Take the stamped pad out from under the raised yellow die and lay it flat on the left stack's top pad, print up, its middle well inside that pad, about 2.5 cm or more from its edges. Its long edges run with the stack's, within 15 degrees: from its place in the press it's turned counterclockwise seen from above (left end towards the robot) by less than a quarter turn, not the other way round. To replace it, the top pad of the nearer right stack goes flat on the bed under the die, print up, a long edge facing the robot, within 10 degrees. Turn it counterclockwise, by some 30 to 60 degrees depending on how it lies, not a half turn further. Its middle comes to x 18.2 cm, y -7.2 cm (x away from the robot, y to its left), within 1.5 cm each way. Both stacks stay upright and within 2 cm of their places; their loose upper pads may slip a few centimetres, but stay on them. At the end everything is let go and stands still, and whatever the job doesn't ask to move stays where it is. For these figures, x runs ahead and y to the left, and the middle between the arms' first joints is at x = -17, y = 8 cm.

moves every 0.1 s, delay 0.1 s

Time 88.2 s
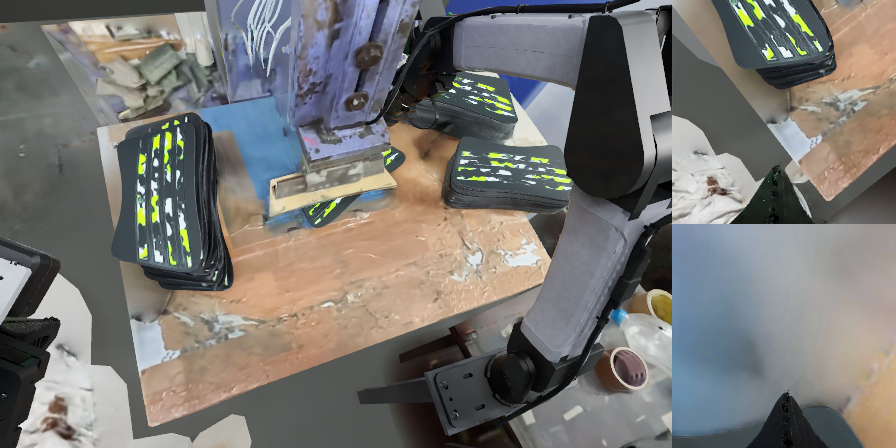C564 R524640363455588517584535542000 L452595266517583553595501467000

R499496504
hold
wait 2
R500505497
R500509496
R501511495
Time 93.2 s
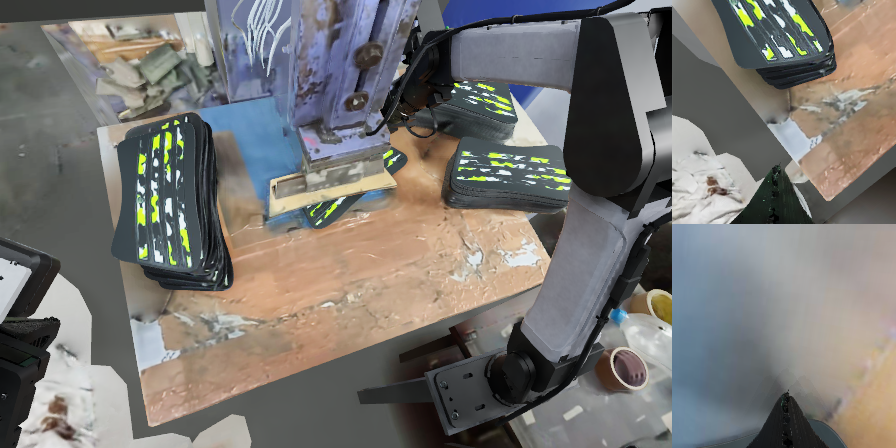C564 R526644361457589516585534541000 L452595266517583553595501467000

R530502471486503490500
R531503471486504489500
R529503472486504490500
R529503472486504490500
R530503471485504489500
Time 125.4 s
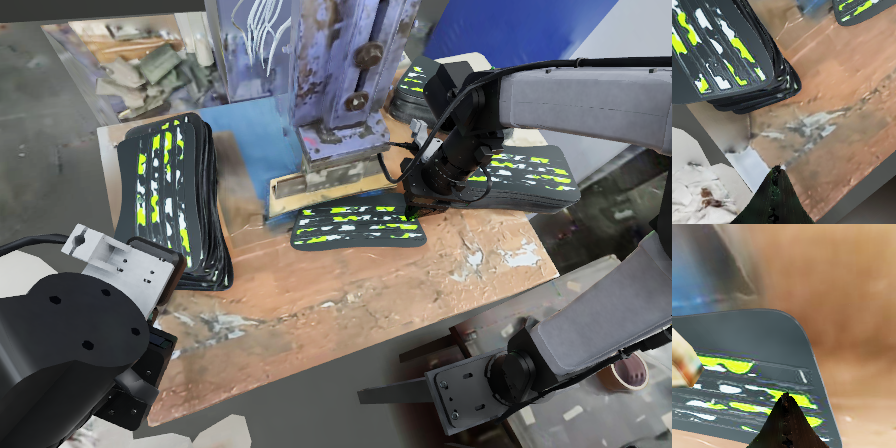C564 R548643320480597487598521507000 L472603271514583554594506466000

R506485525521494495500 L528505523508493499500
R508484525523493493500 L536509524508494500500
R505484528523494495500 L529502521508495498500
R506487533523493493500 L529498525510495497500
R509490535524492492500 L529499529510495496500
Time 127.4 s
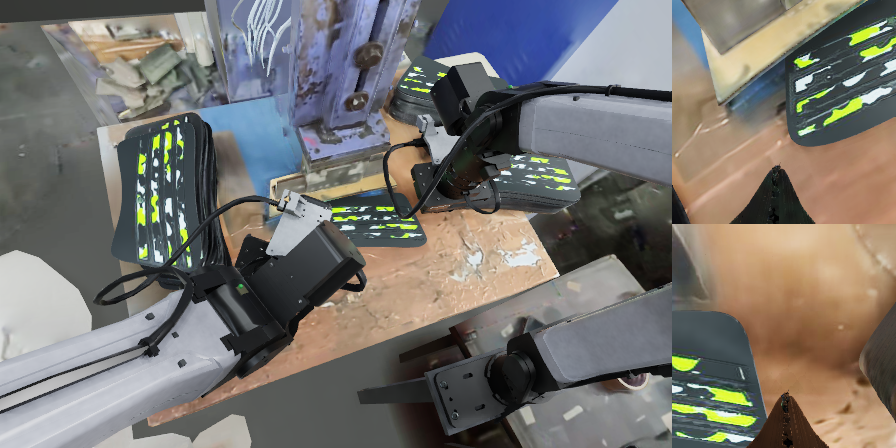C564 R555641325497599510597500524000 L499634302505576564596515476000

R497498508503500502500 L503503515504500500500
R498499504 L501506514
R499499502 L500508513
L500506513
L501506512
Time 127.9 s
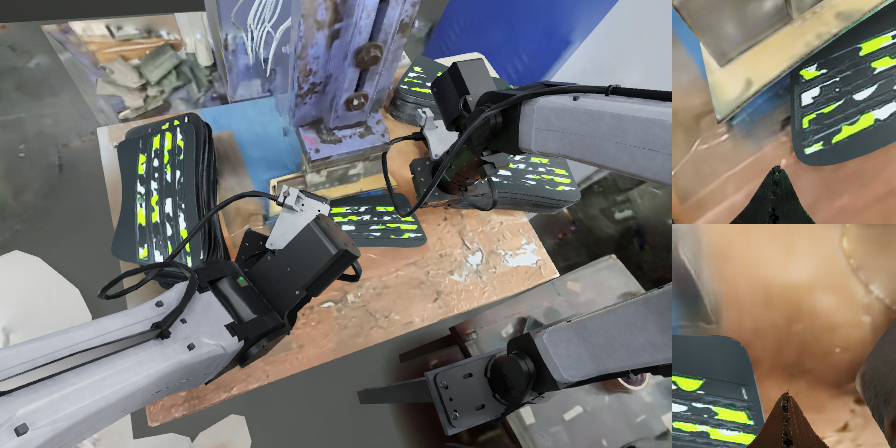C564 R554640327496599513597501525000 L499635305505575566596515476000

L501506511
L502505508
L502503507
L503502506
L502502505
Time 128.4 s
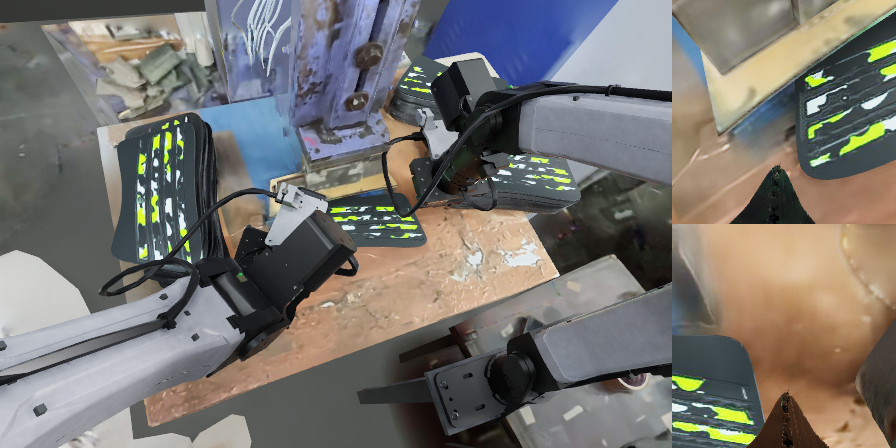C564 R554640327496599513597501525000 L499636306505574567596515476000

L502502505
L502502505
L502502504
L502499504
L502497503
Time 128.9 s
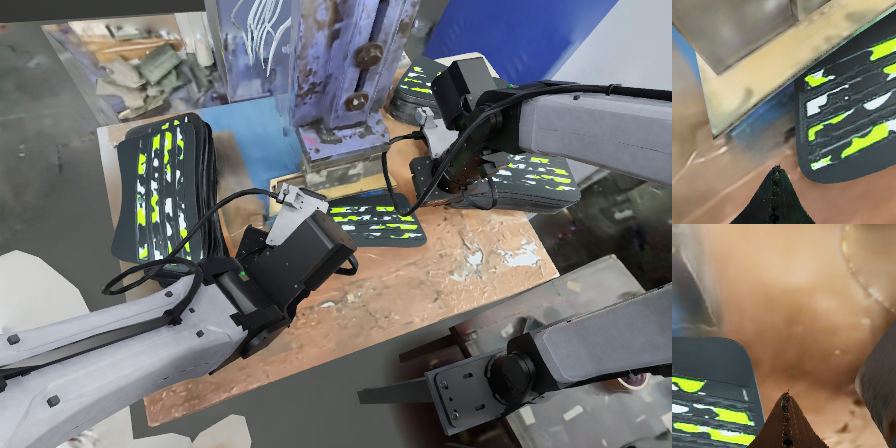C564 R554640327496599514597501525000 L499638307505574567596516476000

L501498502
hold
hold
hold
R499505498 L499505503501501500500
R498509496 L499510505503502499500
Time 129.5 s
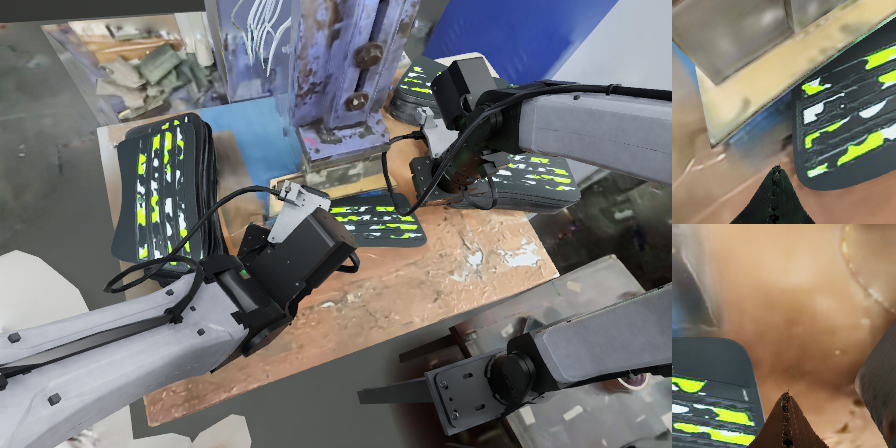C564 R554640327496599514597501525000 L500637308505574567596515476000

R498509495 L498510505503502500500
R499512494 L497513503503502500500
R500515492 L496515500502502500500
R500516491 L496517499502502500500
R500515491 L495515498
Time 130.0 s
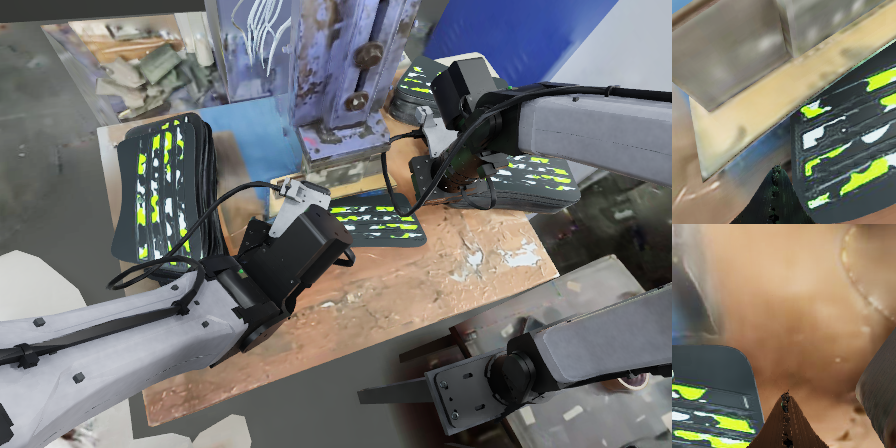C564 R554641328495599515597501525000 L500639312508570571596515475000

R500516491497500499500 L496514496
R500518491497500499500 L496514495
R500521490496500499500 L495517494
R501520490496501499500 L494517493
R500517490496501499500 L494514493
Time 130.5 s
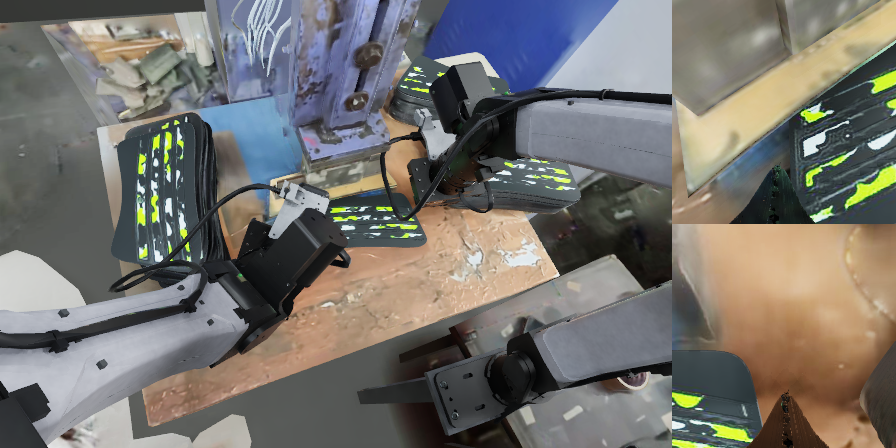C564 R554643328495599516597501525000 L500641312509568573596514475000

R500514490497500499500 L494511493
R501513490497501499500 L495510493
R501514489496501499500 L494510492
R501513489496501499500 L494510492
R501511491497501499500 L495509493
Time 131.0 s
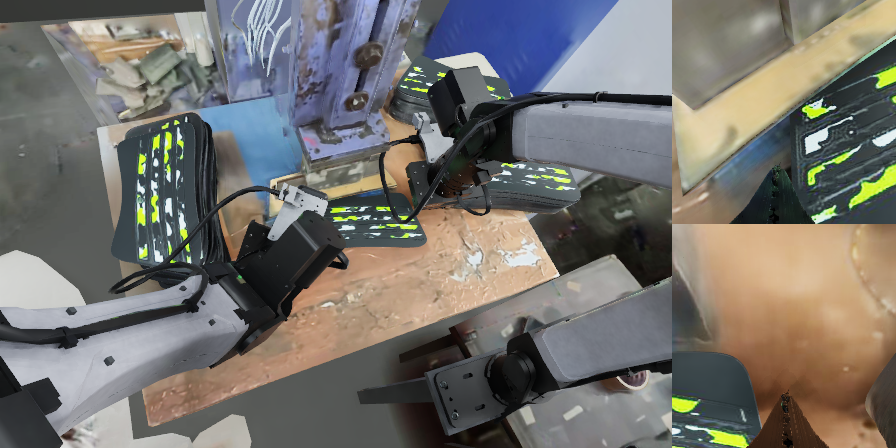C564 R554644327496599515597501525000 L499643312508569572596515475000

R500506495 L498505496
R500506495 L498505496
R500506496 L498504496
R500506496 L498504496
R500506496 L498504496
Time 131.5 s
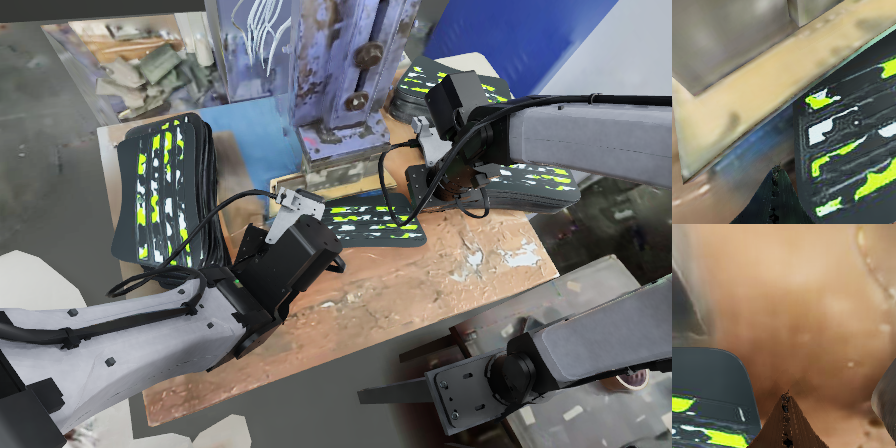C564 R554645327496599515597501524000 L499643312509568573596514475000

R500506496 L498504497
R500506496 L498504497
R500506496 L498504497
R500506496 L497504497
R500506496 L497504497
R500506496 L497503497
R500506496 L497504497
R499504496 L499502497
R497501496 L500501497
R495502495 L503500498
R493502495 L506500498
R493502496 L508500498
R494502496 L509500499
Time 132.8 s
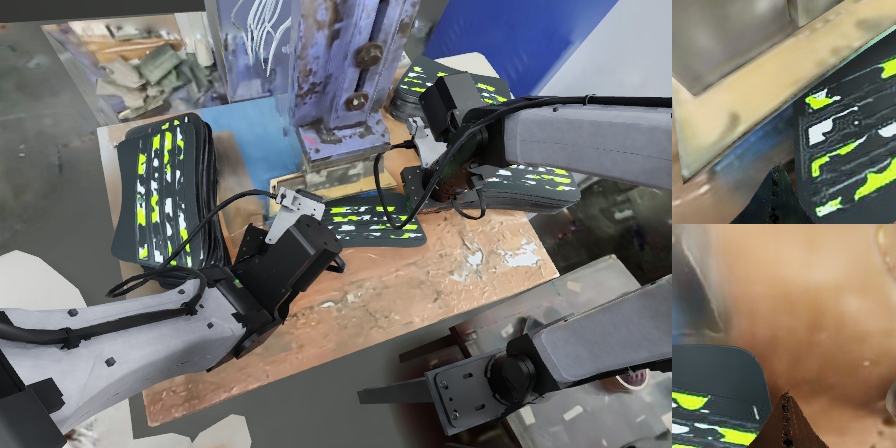C564 R552645326496599515597500525000 L499643312509568573596514475000

R495502495498500500500 L510500496
R496502494498499500500 L512500493500500501500
R498502493498498500500 L513500491
R499502492498497500500 L514500489
R499502490498496500500 L514500489501500498500
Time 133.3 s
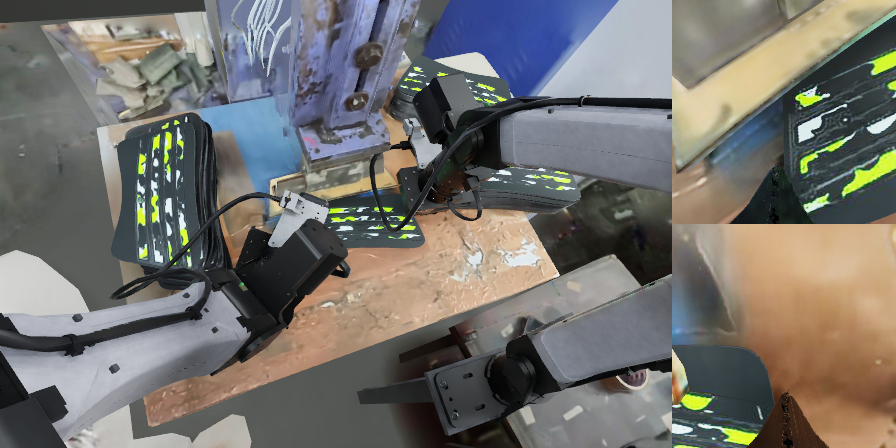C564 R551645326496599515597500525000 L500643310507568573595517475000

R499502488498495500500 L514500488
R500502486498494500500 L515500486501500497500
R500502485498493500500 L515501484501500497500
R500502484497493500500 L515501482501500496500
R500502482496492500500 L515501481501500496500
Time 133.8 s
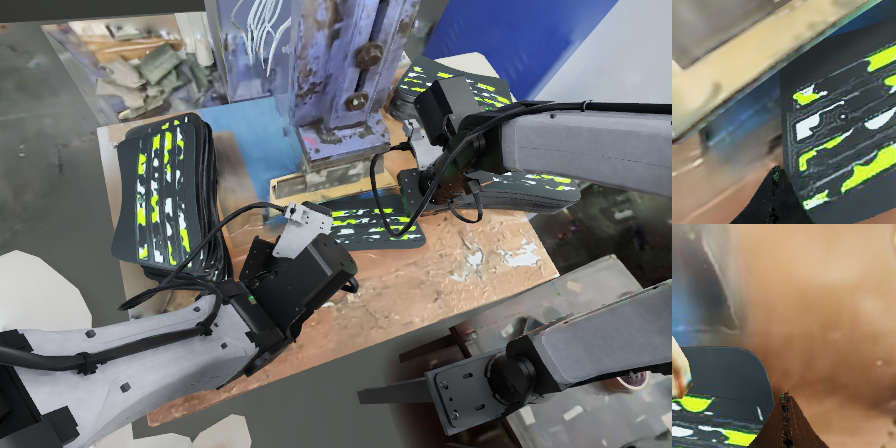C564 R551645326495598517596500528000 L501643307503566575595520478000

R500502480496492500500 L516501480500500495500
R501502478496492500500 L516501480500501495500
R501502478495492500500 L517501480500501495500
R500502479495492500500 L517500481499502495500
R500502481495493500500 L517500482499502495500
